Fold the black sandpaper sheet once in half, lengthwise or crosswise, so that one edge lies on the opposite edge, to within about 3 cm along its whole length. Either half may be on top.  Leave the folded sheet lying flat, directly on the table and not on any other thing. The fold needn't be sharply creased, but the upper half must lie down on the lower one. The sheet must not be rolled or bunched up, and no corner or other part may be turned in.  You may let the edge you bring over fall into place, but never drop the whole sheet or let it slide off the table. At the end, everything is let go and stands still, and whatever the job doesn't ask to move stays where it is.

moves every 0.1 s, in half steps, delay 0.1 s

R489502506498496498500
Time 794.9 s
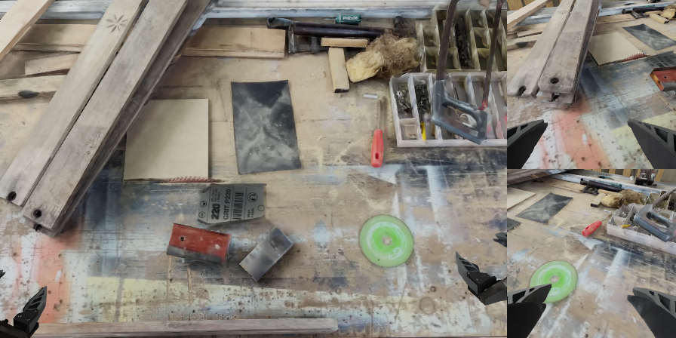C568 R598728308464559572590502543079e579702198 L399728294528559575594499465079e431700184

R478502513497492493500
R449504530494482485491
R426506543491474480491
R402506555488466476487e575484547
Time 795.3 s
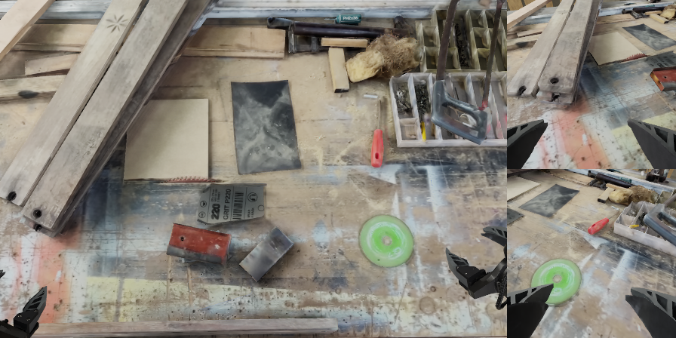C568 R594730310464563569588498548076e581702199 L399728294528559575594499465079e431700184

R391508561486462471492e594480572
R383510562487458469487
R385510562487458469491
R386512565487458469487
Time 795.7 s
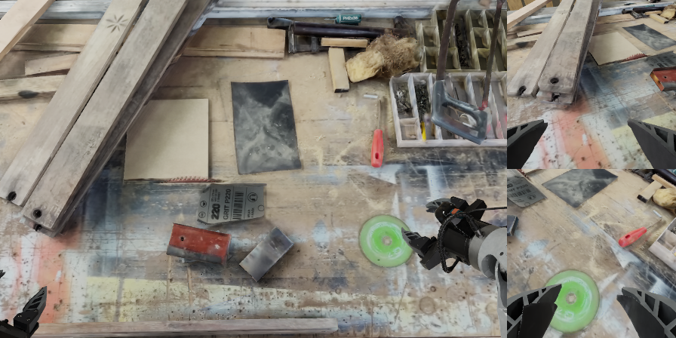C568 R571733323462578550570488571057e599698216 L399728294528559575594499465079e431700184

R390514567487458468491
R394518568487458468487
R395518570489458468491
R391522575487460468490
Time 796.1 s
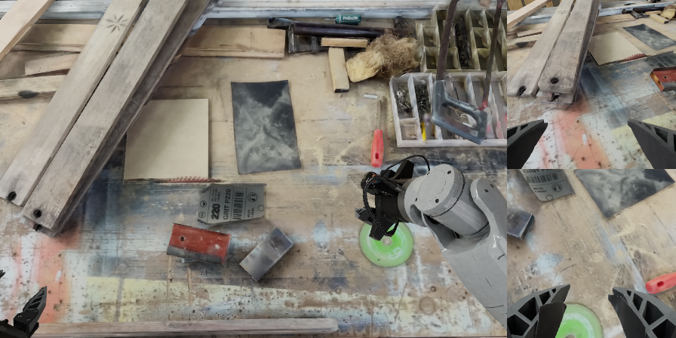C568 R550737334468590531545486588041e608692249 L399728294528559575594499465079e431700184

R382526580487458466494e417480697
R375536585487456466500e388476689
R375542585487456466500e365468671
R395548572491462470500
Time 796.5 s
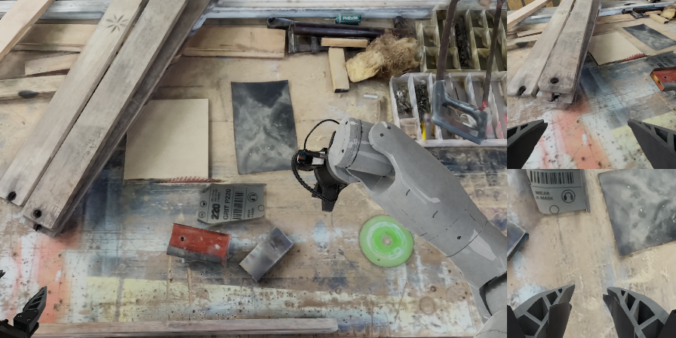C568 R528746347482598513516489598033e593689281 L399728294528559575594499465079e431700184

R415556559492468472500
R439558539491478480500
R455552527494484487500
R477538519497492491500e448484522
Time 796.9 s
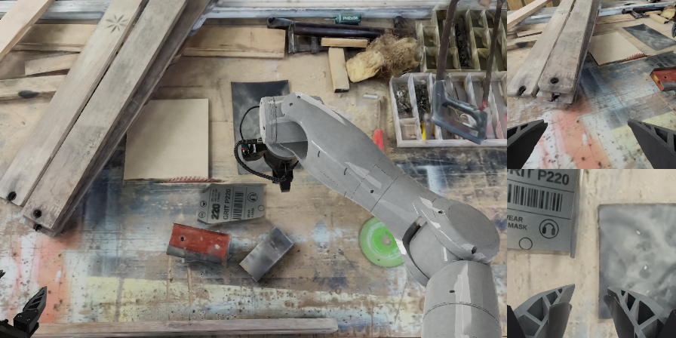C568 R513757357496600505494495600033e570686298 L399728294528559575594499465079e431700184

R484524510497496493500e467482517
R498508510
R497500504
hold
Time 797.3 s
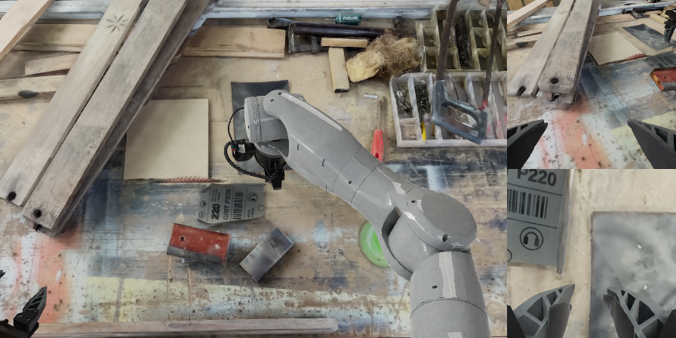C568 R510762359500600503491497600033e563684301 L399728294528559575594499465079e431700184

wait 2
R502502502
R506504503
R508504501502498502500
R508504501
R508506499e510488504
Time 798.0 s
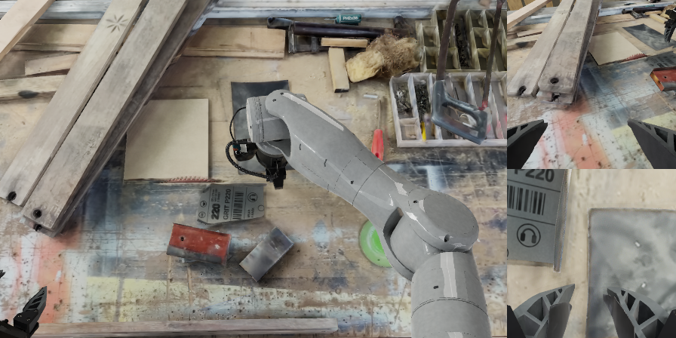C568 R511762359500600504490496599033e563684301 L399728294528559575594499465079e431700184

R504506501e507486507
R509504506
R506506503
R502506500
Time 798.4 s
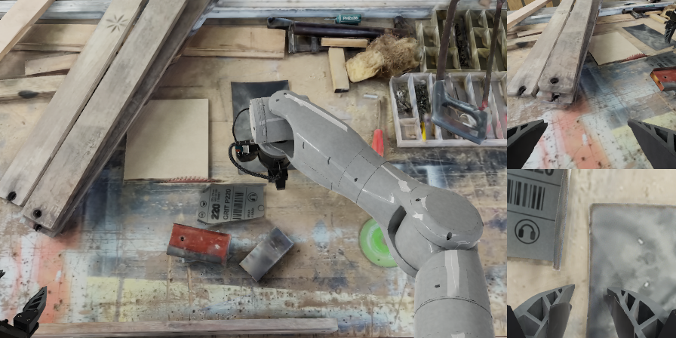C568 R512763359499600504490496599033e565683301 L399728294528559575594499465079e431700184

R500508498
R500510498
R500508498
R500500500
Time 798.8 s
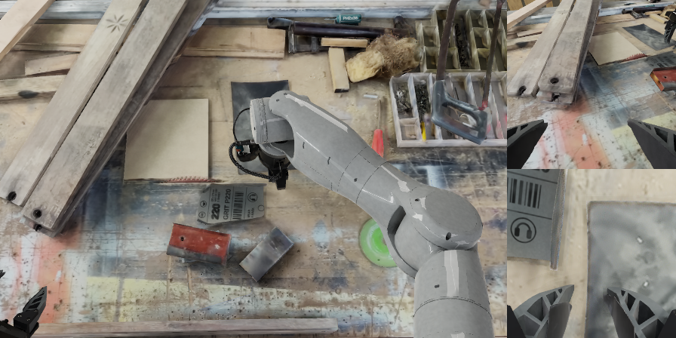C568 R512764360499600504490495599033e564683301 L399728294528559575594499465079e431700184

hold
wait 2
R500502500500500500466
R500500500500500500466
R500500498500500500480
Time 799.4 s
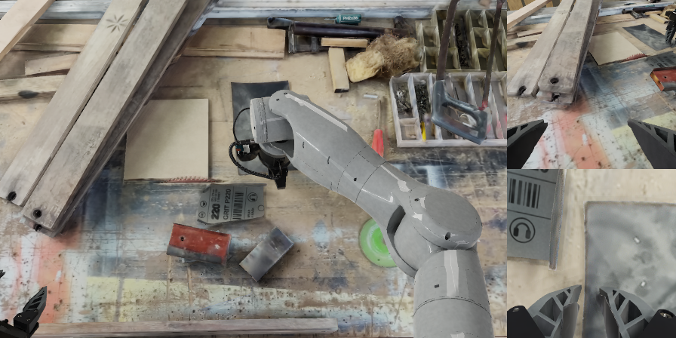C568 R512763360499600504490496599014e564683301 L399728294528559575594499465079e431700184

R500502500500500500492
R500502500500500500492
R500502500500500500492
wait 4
R500490500
R500480500
R499454504502502498492
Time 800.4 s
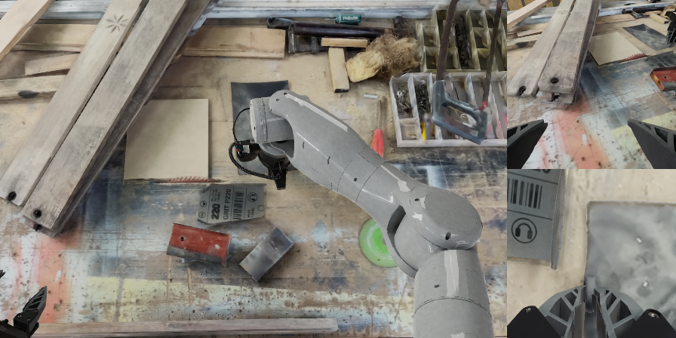C568 R512763359499600504490496599008e565683301 L399728294528559575594499465079e431700184

R500434510
R497412528512500502492
R498402540520500501492
R494406560526500502492e518448515
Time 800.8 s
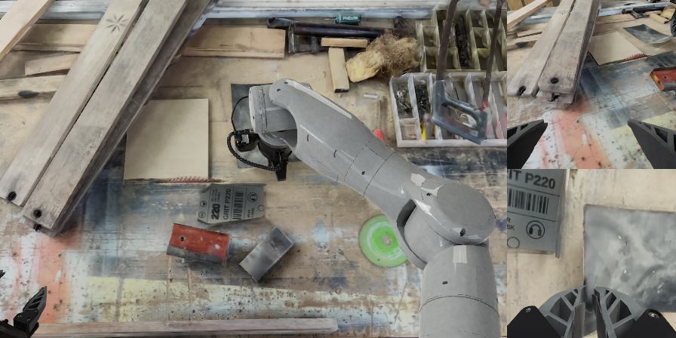C568 R512751362499600509491491599008e567678303 L399728294528559575594499465079e431700184

R492418574530500503492e508454513
R495442592534500501492
R490460598534500503492
R490486600534500503492
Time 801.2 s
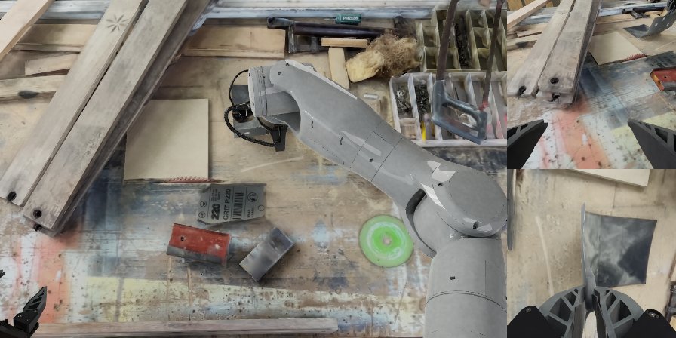C568 R510737378497595530491470595008e568672305 L399728294528559575594499465079e431700184

R490504600534500503492
R492534590530502505492
R490548584528502504492
R493566568522502502492
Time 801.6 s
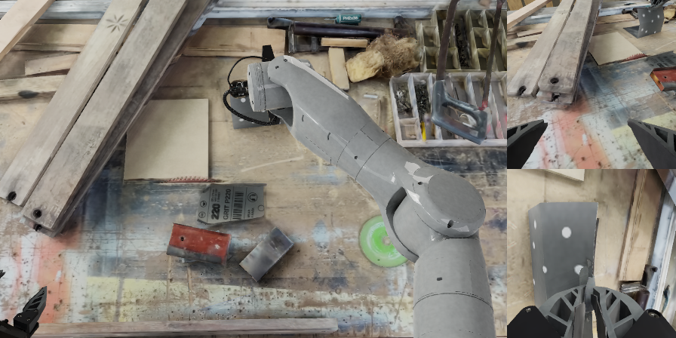C568 R508739399495585553491447584008e561676305 L399728294528559575594499465079e431700184

R495572556518502501492
R498568536510502502492
R501560520506502501492
R500538512
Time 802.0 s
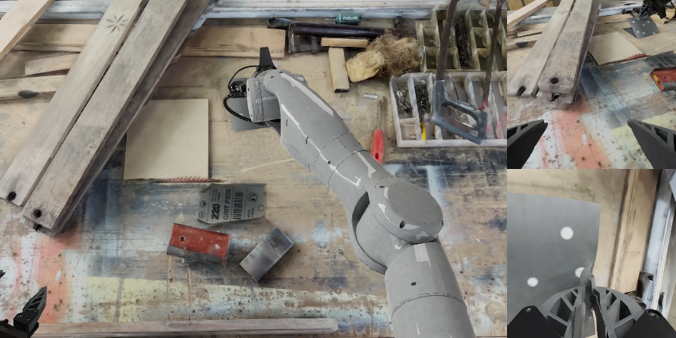C568 R507752410494577563492437577008e549681303 L399728294528559575594499465079e431700184

R499526506
R499508504
Re498504498
R499494504
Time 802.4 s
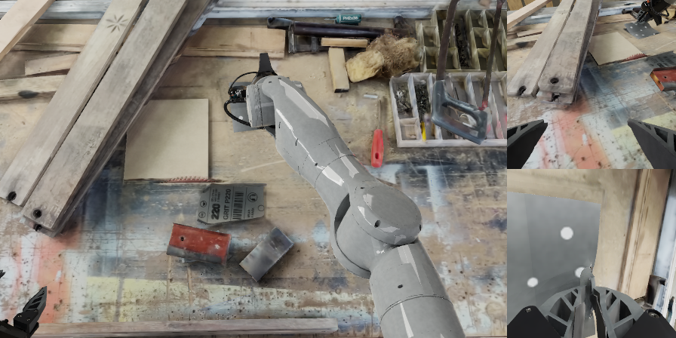C568 R507757410494577563492436577008e543682302 L399728294528559575594499465079e431700184

R496498499
hold
hold
hold
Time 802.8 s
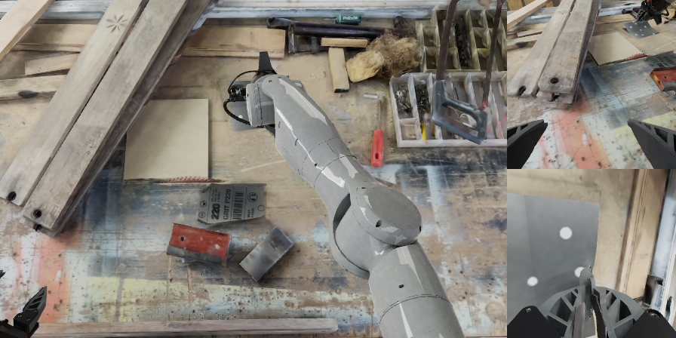C568 R507756411494577564493436576008e543682302 L399728294528559575594499465079e431700184

hold
R500498500502500500522
R500496500502500500522
R501490496500500500517
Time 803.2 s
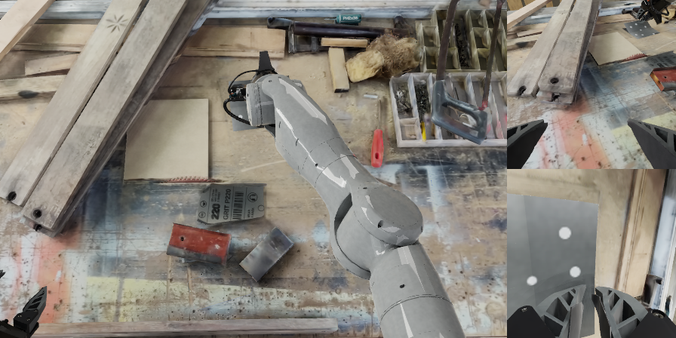C568 R507756411494577564493436576020e544682302 L399728294528559575594499465079e431700184

R501482494
R501460484
R503442472
R502428450
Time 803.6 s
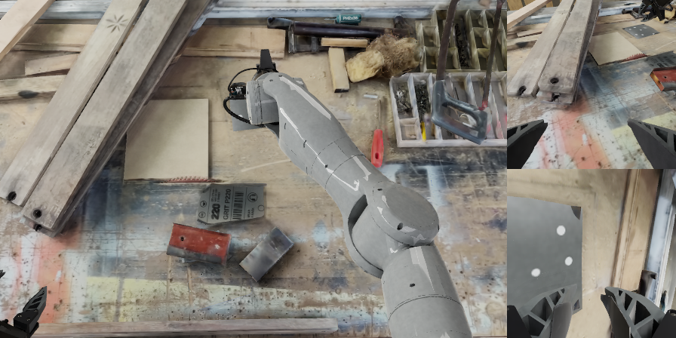C568 R508750408495577563494436577029e551683302 L399728294528559575594499465079e431700184

R503424432
R501438429
R502452436
R504472452
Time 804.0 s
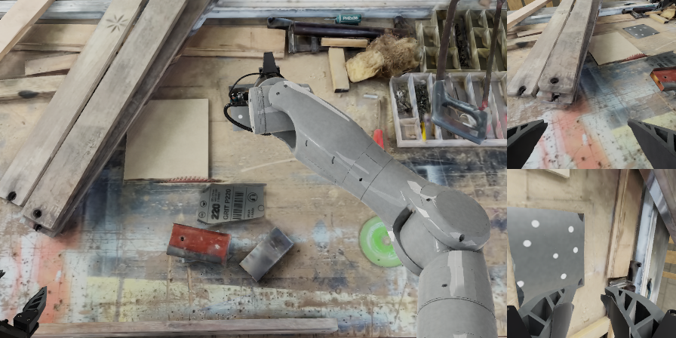C568 R509737396495577564494436577029e567682301 L399728294528559575594499465079e431700184

R501482468e524512488
R501494484e510514489
R497500491
hold
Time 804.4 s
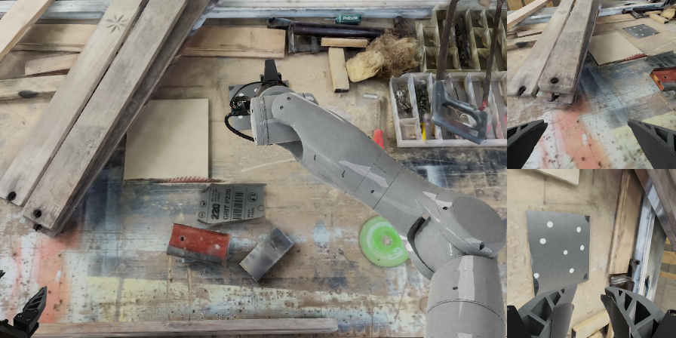C568 R509734391494577564493436576029e572683299 L399728294528559575594499465079e431700184

hold
hold
hold
hold
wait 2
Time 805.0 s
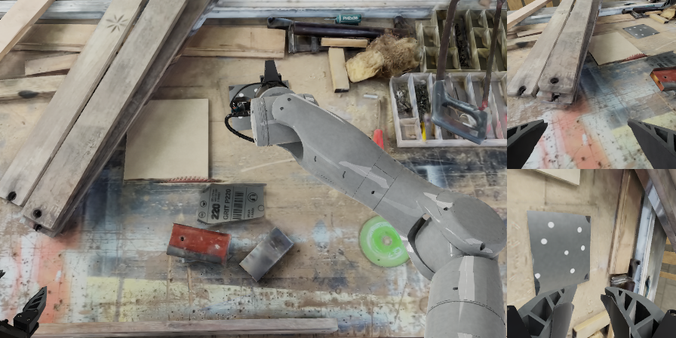C568 R509734391494577564493436576029e572683299 L399728294528559575594499465079e431700184

hold
hold
hold
hold
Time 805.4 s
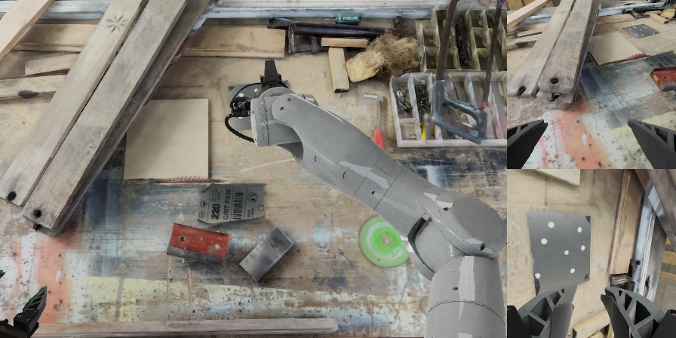C568 R509734391494577564493436576029e572683299 L399728294528559575594499465079e431700184

hold
hold
hold
hold
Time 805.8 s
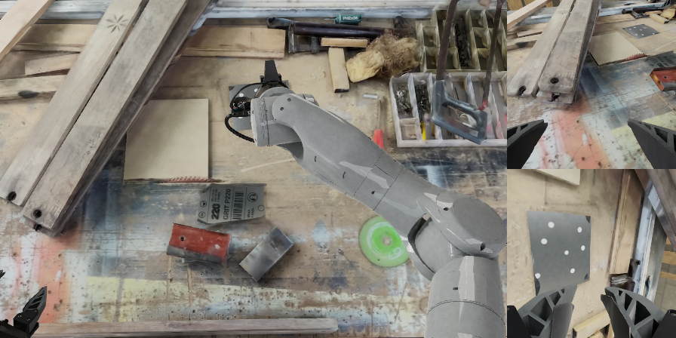C568 R509734391494577564493436576029e572683299 L399728294528559575594499465079e431700184

done
